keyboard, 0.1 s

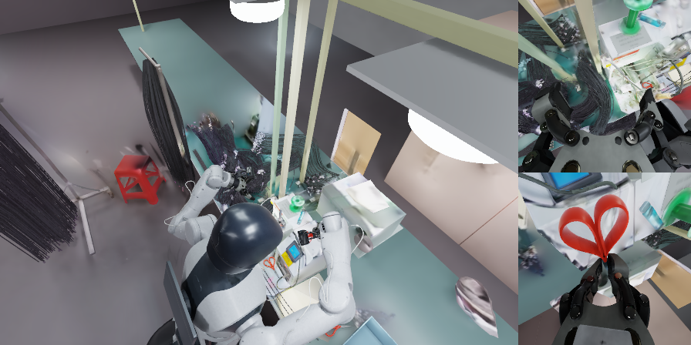R 295 1181 653, -6 94 35, -19 -35 92, 9. L -29 1159 913, 81 59 9, 11 1 -99, 121. Camera 1523, 0 74 67, 100 0 0

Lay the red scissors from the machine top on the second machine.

R> d2 r4 s8 e4 j1 x9
